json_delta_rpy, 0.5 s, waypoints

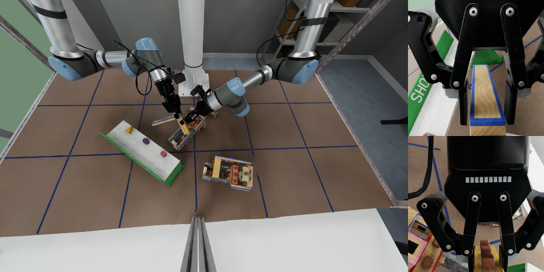R 488 -83 271, 60 33 -73, 80 -29 53, 41. L 510 -60 250, 12 -78 -62, -80 29 -52, 32. Camera 857 1 809, -41 7 -91, 6 100 5

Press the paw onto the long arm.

{"right": {"position": {"x": -10.4, "y": -5.6, "z": 12.9}, "rotation": {"roll": 0.1, "pitch": 0.0, "yaw": 0.0}}, "left": {"position": {"x": -1.4, "y": -1.8, "z": 0.7}, "rotation": {"roll": -0.1, "pitch": 0.1, "yaw": -0.1}, "grip": 0.00}}
